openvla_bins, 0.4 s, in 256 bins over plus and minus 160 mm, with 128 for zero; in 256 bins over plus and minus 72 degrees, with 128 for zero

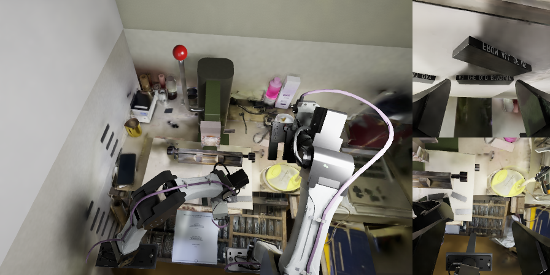R 233 34 663, 1 -22 98, 100 5 0, 87. L 42 195 983, -5 26 96, -99 9 -8, 87. Camera 947, 2 -54 -84

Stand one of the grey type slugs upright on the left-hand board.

128 128 128 128 128 128 255 128 128 128 128 128 128 255
